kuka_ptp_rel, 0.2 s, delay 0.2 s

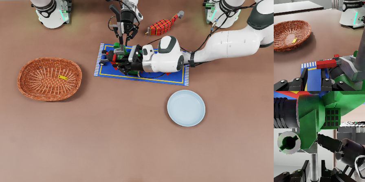R joints 47 43 45 -126 -99 66 -23, 266 -66 159, 99 -10 -6, 10 99 -1, 26. L joints 11 80 -67 -116 4 180 91, 355 -107 99, -22 -88 -42, -96 28 -9, 28. Camera 844 27 1039, -33 -2 -94, -2 100 -2

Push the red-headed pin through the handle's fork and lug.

R: PTP_REL {A1 0.37, A2 0.13, A3 0.14, A4 0.12, A5 0.37, A6 -0.30, A7 0.13}
R: GRIP(26.3)
L: PTP_REL {A1 -0.31, A2 -0.80, A3 0.13, A4 0.70, A5 -2.68, A6 -1.60, A7 -4.27}
L: GRIP(28.1)
